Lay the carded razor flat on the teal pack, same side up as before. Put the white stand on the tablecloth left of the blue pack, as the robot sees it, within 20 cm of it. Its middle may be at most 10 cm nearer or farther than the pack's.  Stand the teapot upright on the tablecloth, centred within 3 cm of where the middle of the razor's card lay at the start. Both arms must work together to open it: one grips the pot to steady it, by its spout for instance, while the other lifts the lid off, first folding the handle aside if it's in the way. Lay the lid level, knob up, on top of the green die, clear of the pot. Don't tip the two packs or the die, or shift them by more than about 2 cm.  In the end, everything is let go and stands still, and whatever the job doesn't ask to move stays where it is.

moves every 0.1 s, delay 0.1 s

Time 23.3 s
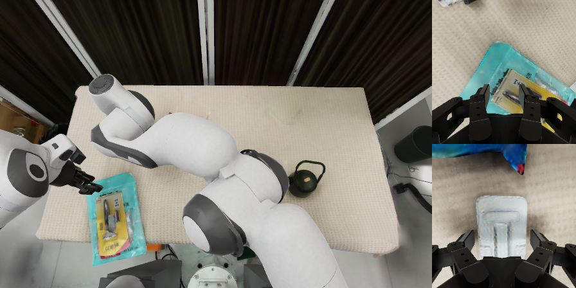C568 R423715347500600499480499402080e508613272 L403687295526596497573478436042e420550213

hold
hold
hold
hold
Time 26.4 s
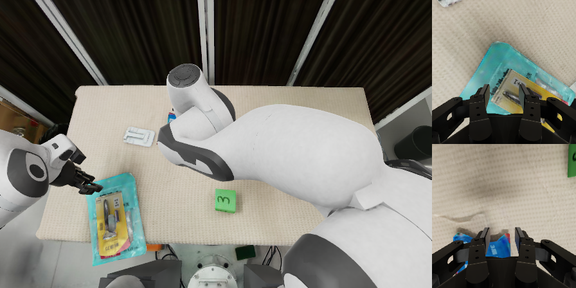C568 R483688334501600500481500402036e541564251 L403687295526596497573478436042e420550213

R532495489500499501500
R532495489
R533494489
R533494490
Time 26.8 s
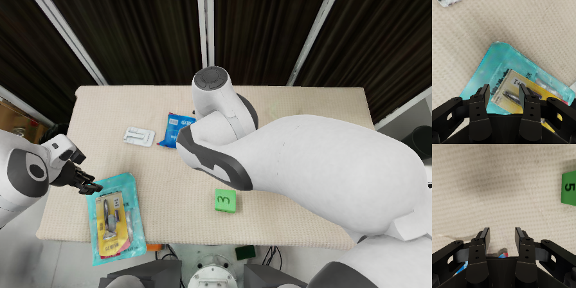C568 R497686330500600500481500402036e544559243 L403687295526596497573478436042e420550213

R533494490
R532495489
R533495489
R533495490
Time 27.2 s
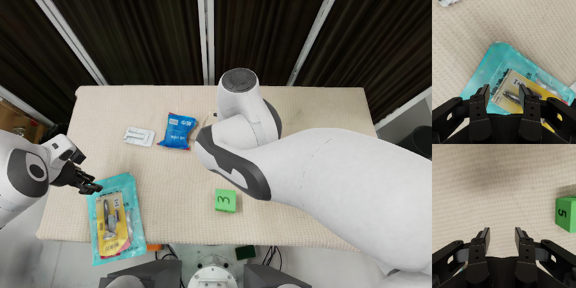C568 R511683327500600500481500402036e547556236 L403687295526596497573478436042e420550213

R533494490
R533494490
R533494489
R533495489
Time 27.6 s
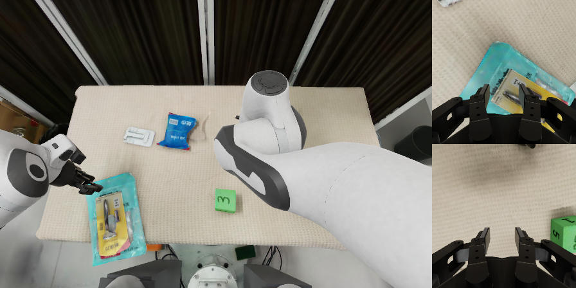C568 R524681324500600500482500402036e548553228 L403687295526596497573478436042e420550213

R533495489500499500500
R533495490
R533495490
R533495489
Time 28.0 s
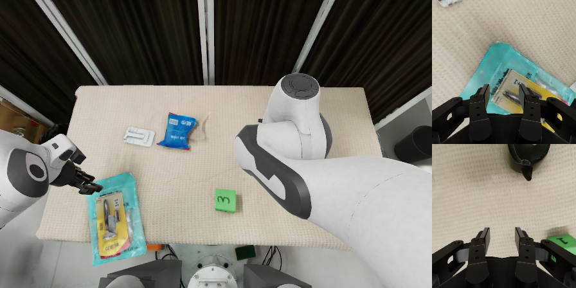C568 R538678321501600500482500402036e549551222 L403687295526596497573478436042e420550213

R533495489
R532494489
R532494490
R533495489
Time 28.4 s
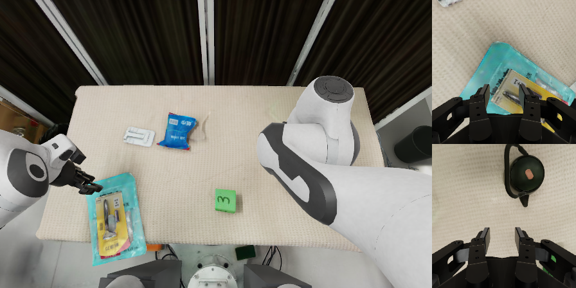C568 R552676317501600500482500402036e550551217 L403687295526596497573478436042e420550213

R530495490
R519497493
R514498494
R513498494
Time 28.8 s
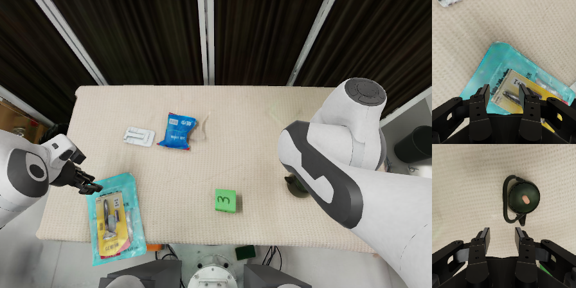C568 R563674315500600500482500402036e551550214 L403687295526596497573478436042e420550213

R517498493
R514498494
R508499496
R507499496
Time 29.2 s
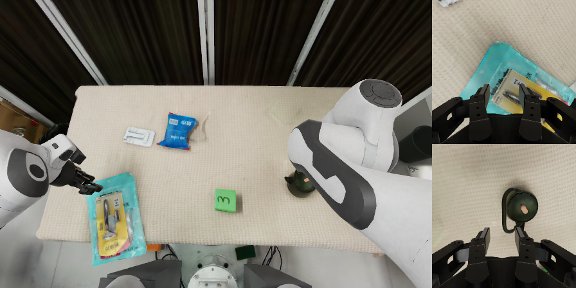C568 R568673313500600500482500402036e551550213 L403687295526596497573478436042e420550213

R507499496
R508499496
R508499496
R507499496
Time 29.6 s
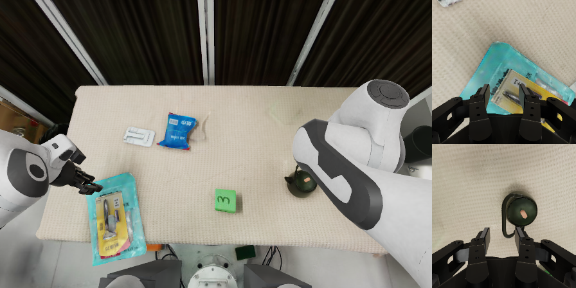C568 R571673313500600500482500402036e551550212 L403687295526596497573478436042e420550213

R505499496
R502500497
R501500497
R500500498
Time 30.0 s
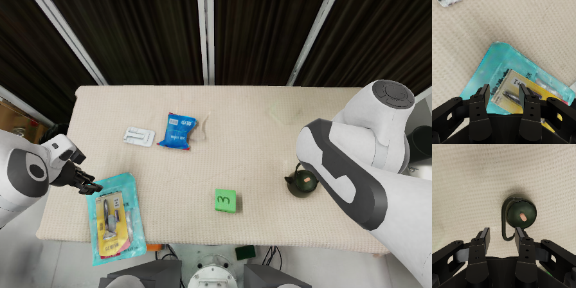C568 R573672312500600500482500402036e552550212 L403687295526596497573478436042e420550213

R500500498
R501501498
R501501498
R500500498
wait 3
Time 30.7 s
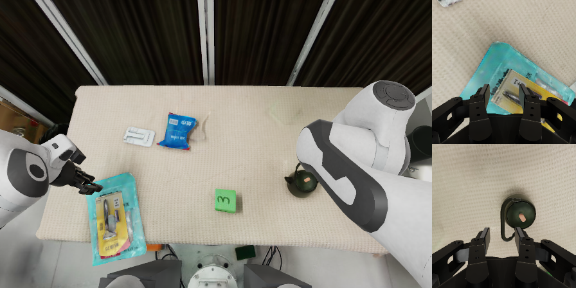C568 R573672312500600500482500402036e551550212 L403687295526596497573478436042e420550213

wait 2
R500505500500499500500
R501510500
R501519501
R502524501
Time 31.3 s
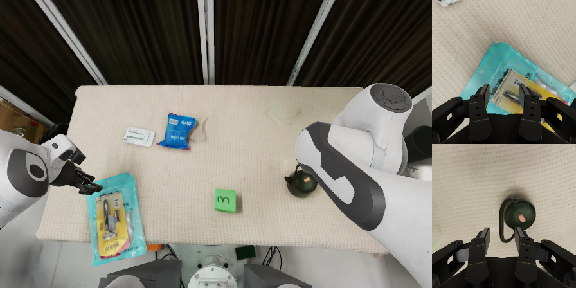C568 R573675312500600500483500401036e552550213 L403687295526596497573478436042e420550213

R501523501
R501519501500499500500
R501511501
R501508501
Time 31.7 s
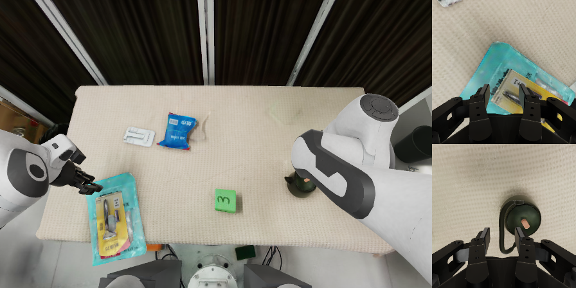C568 R573684312500600500484500401036e554551219 L403687295526596497573478436042e420550213

R501503501500500500464
R501501500500500500464
R501500500500501500468
R501500500500500500477
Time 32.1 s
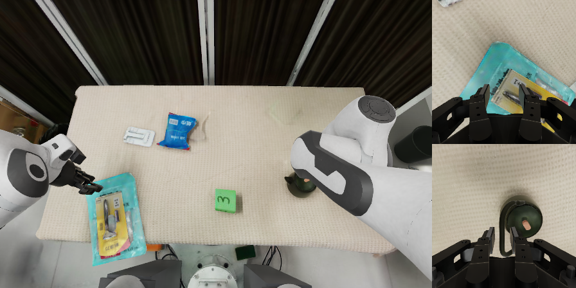C568 R573685312500600500484499401018e554551221 L403687295526596497573478436042e420550213

R500500500500500500486
R500500500500500500494
R500500500500500500494
R500500500500500500494
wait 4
R500493500
R500485500
R500478500
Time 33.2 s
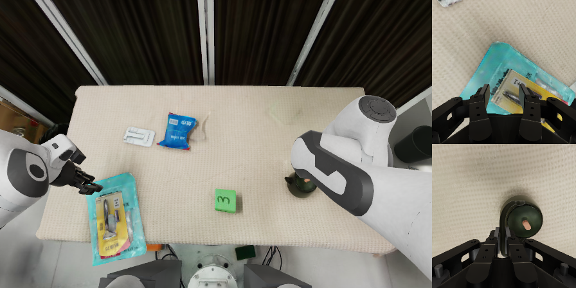C568 R573684312500600500484500401006e554551220 L403687295526596497573478436042e420550213

R500477500
R499488500
R499496500
hold
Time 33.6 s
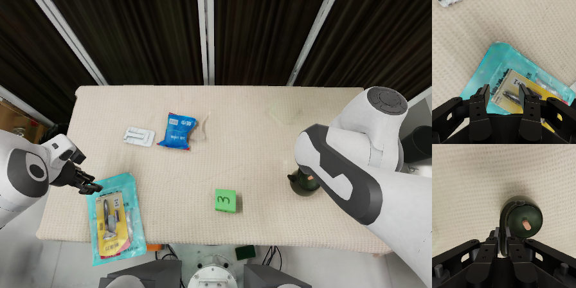C568 R573678312500600499484499401006e553550215 L403687295526596497573478436042e420550213

hold
hold
hold
hold
hold
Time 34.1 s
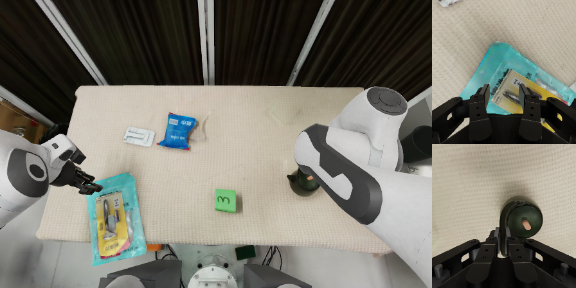C568 R573678312500600499484499401006e553550216 L403687295526596497573478436042e420550213

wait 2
R507500504
R513500508500499500494
R516501518500495500494
R513501525500493499494
R492501523499493499494
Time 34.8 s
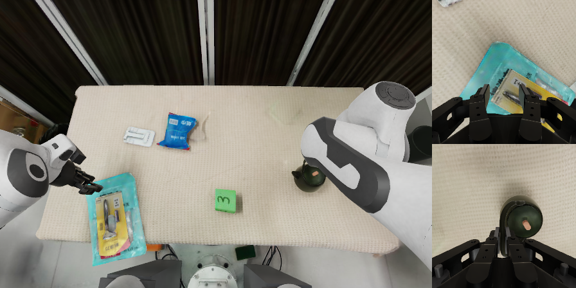C568 R577677317500600500489500401006e554551219 L403687295526596497573478436042e420550213

R475501515499494500494
R464501508499494500494
R467500508500495500494
R470500508500496500494
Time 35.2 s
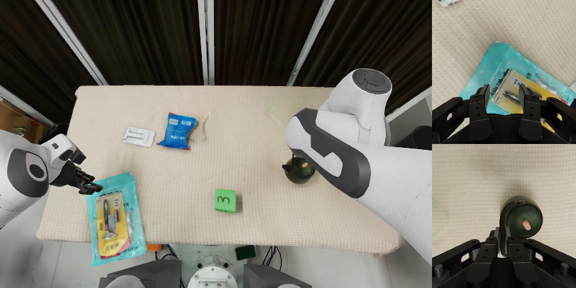C568 R567677323500600500499500400006e554552224 L403687295526596497573478436042e420550213

R468501508500496500494
R466501508500496500494
R467501508500496500494
R468501509500496500494
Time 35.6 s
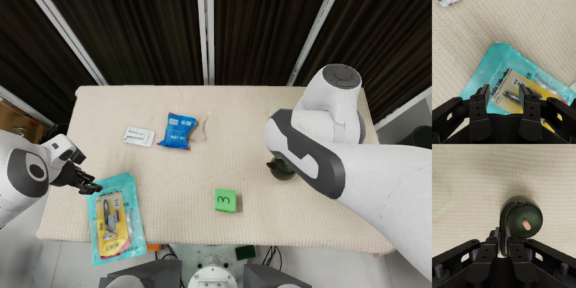C568 R553677326500600500505500400006e552552225 L403687295526596497573478436042e420550213

R468501508499496500494
R468501508499496499494
R468500508500495499494
R468501509500495499494 L507500503502501498500
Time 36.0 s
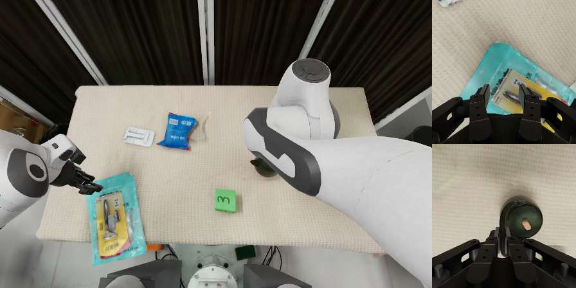C568 R539677329500600500512500401006e551553228 L403687295526596497573478436042e420550213

R468501508500496500494 L514501506504502497500
R468501509500496500494 L524503511507503495500
R468501509500496499494 L529505513508504495500
R468501508499496499494 L531506515509505494500
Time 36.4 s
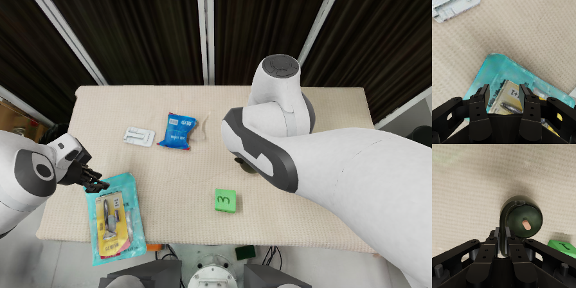C568 R525677332499600500519500402006e549554232 L410688298530595503570479432042e420550213

R468501509499496499494 L530506516508505494500
R468501509500495500494 L529506516508505494500
R468501509500495499494 L529505516509505494500
R467501508500496500494 L530505516509504494500
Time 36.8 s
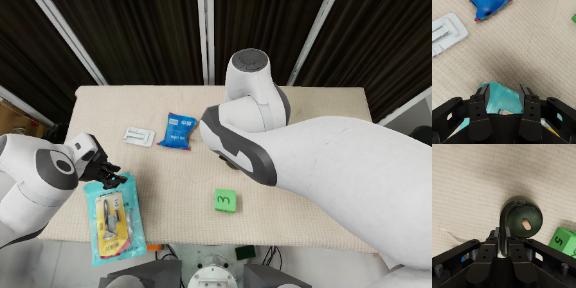C568 R511677335500600500526500404006e547556238 L423689304539592511563483424042e420550218

R467501509500496499494 L529506515508504494500
R468500509500496500494 L529505516508505494500
R468501508499496499494 L529505517509505494500
R468501509500496500494 L530505516509505494500
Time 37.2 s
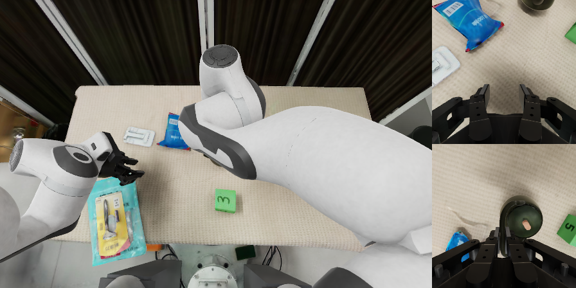C568 R497677338499600500533500406006e544559243 L435691310547586518556487418042e423551224

R468501510500495499494 L530505516509505494500
R468503509500495499494 L530505517508505494500
R471504508499496499494 L526504515508504494500
R481503506 L517504510505502496500
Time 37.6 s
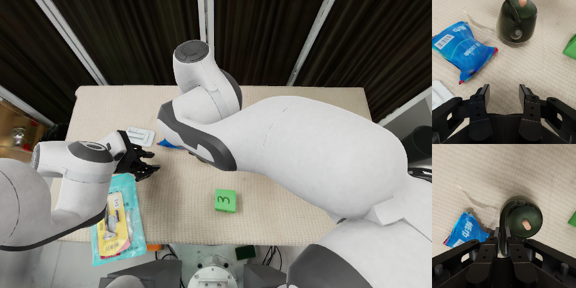C568 R484678341500600500540500408006e541563249 L448693316556579524548493413042e427552231

R491507504 L514503508504502497500
R496510503501499499494 L514501509504502497500
R494512502 L515502509505502497500
R493510503 L511504507504502498500
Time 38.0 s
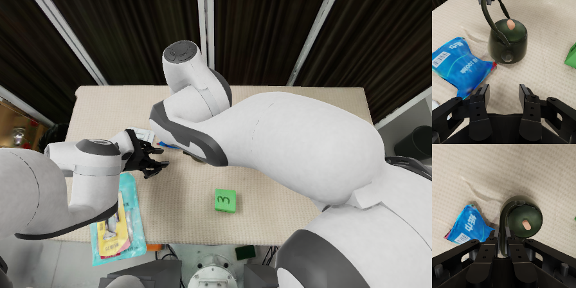C568 R479681342500600500542499409006e539566253 L454693319561575527545496411042e430553236

R496506503 L508502505503501499500
R498505503 L507501506502501499500
R499506501 L507501505502501499500
R500506501 L507502505502501498500
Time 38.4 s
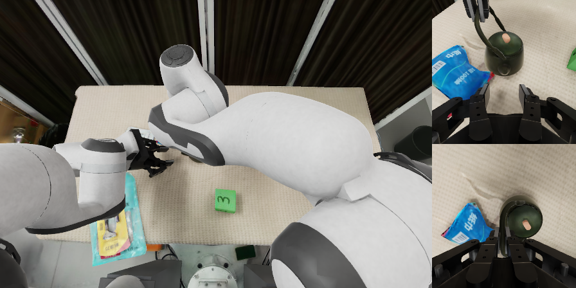C568 R478683342500600500542500409006e538567254 L457694321562573528543498410042e431554238

R500506501 L506502505
R500505501 L507502504502501499500
R500503501 L504501503
R500502501 L501501502
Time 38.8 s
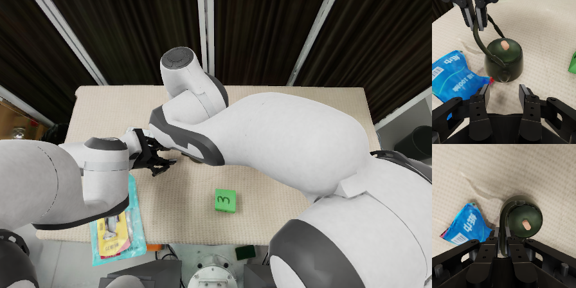C568 R477685342500600500542500409006e538568255 L460694322564571529542499409042e432555239

R500502501
R500502501
R500502501
R500502501
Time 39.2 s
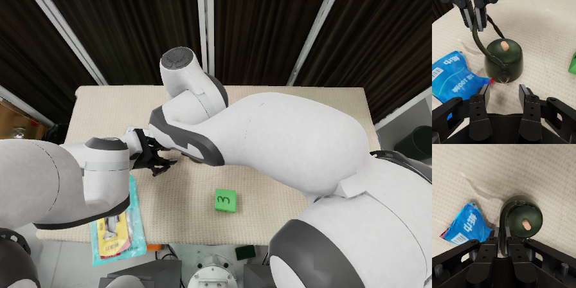C568 R477685342500600500542500409006e538568255 L460694322564571529542500409042e433555240

hold
hold
hold
hold
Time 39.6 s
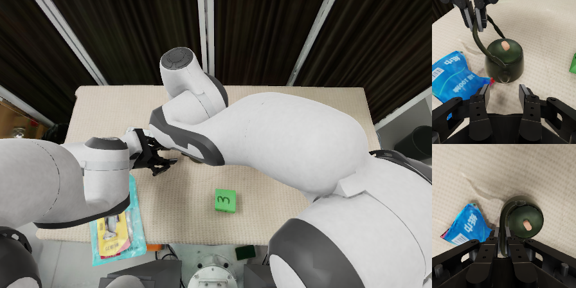C568 R477685343500600500542500409006e537568255 L460695323564571529542500409042e433555241

L506506502
L511512504
L517518506500499500500
L518519508
L514514506
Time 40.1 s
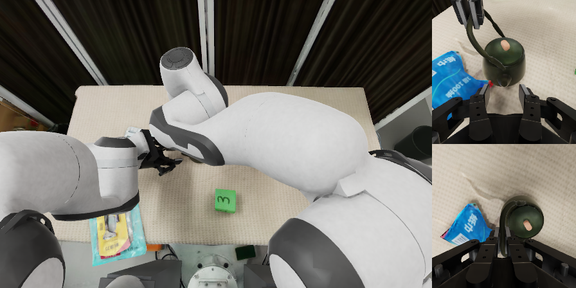C568 R477685343500600500542500409006e537568255 L464700324564571530542500409042e436557245

L509510504
R500501499499499500514 L504504502500500500460
R500501499499499500510 L502501501500500500460
R500500499499500500509 L501500500500500500461
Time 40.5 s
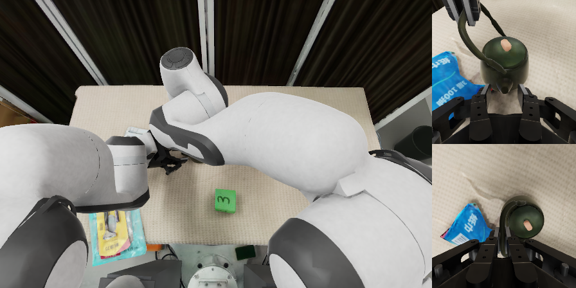C568 R477686342501600500542499409011e537568255 L468703326564571530543500410034e439560249

R499496502 L501500500500500500471
R500496501 L501500500500500500481
L501500500500500501482
R497503505 L501500500500500501482
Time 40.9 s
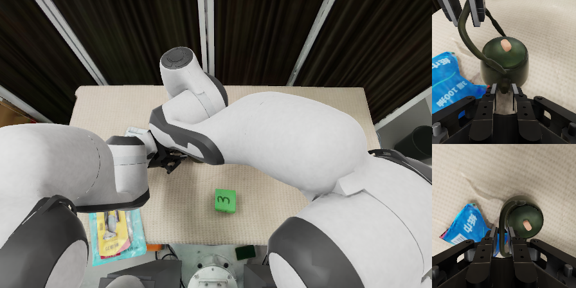C568 R477685343501600499542499409016e537569256 L468703326564570530543500410018e439560250

R495506512 L501500499500500500482
R492514517
R493518518
R494515514
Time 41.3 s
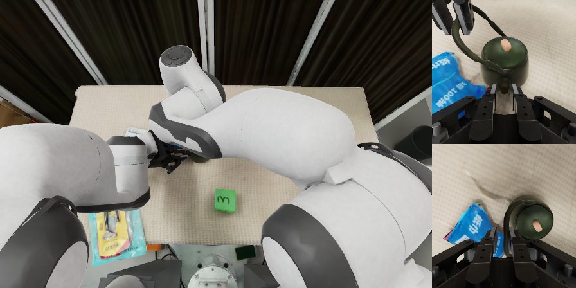C568 R475689347500600499542499409016e536572260 L468703326564571530543500410018e439560249

R496509509
R499496504501500500510
R500487501501500500510
R502475497501498500512
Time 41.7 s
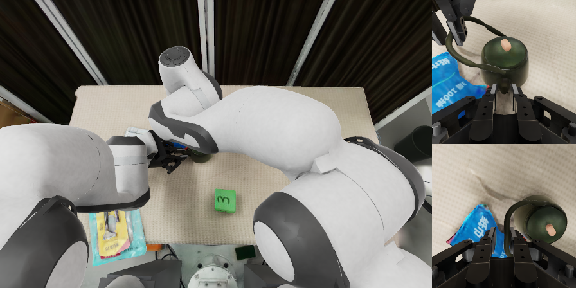C568 R474691350500600500542500409023e535575262 L468703326564571530543500410018e439560249

R504470491500496500506
R506478487500491500500
R508489483499485500500
R508501482499483500500
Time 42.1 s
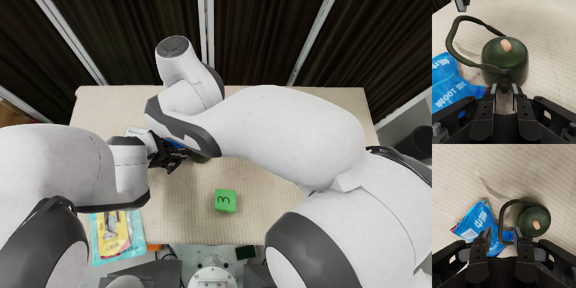C568 R476681346500600500552500414032e537569257 L468703326564570530543500410018e439560249

R508501484500484501500
R508499484501484500500
R507499484500485500500
R504500490500491500500
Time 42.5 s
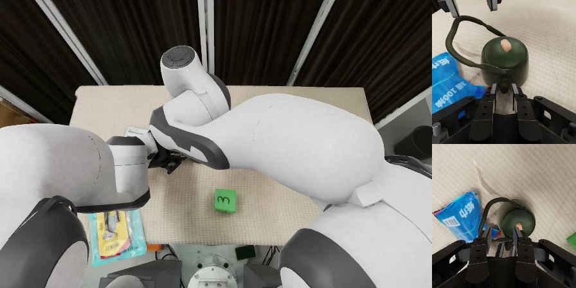C568 R479682339501600500571499430032e540565252 L468703326564570530543500410018e439560249

R503500493500493501500
R503501494500492501500
R504500492500492500500
R504499493501493500500
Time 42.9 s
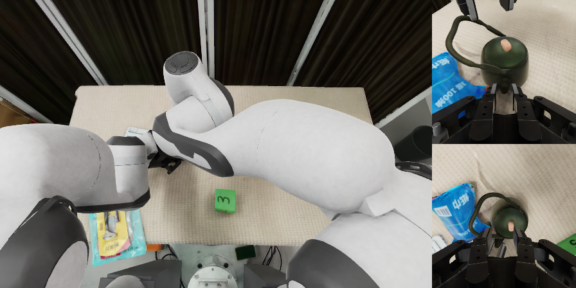C568 R481682336500600499579499439032e541564250 L468703326564570530543500410018e439560249

R502499495501496500500
R503500495500496500500
R502500495500494500500
R502500495500495501500
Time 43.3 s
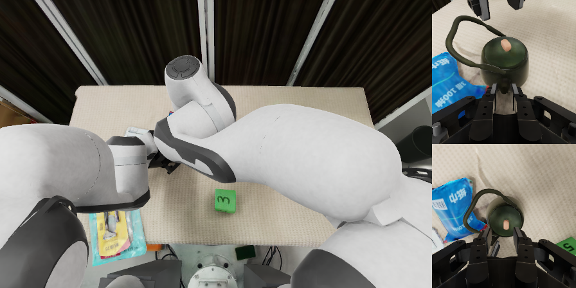C568 R482682334501600500584499446032e541562248 L468703326564570530543500410018e439560249

R501499497
hold
hold
hold
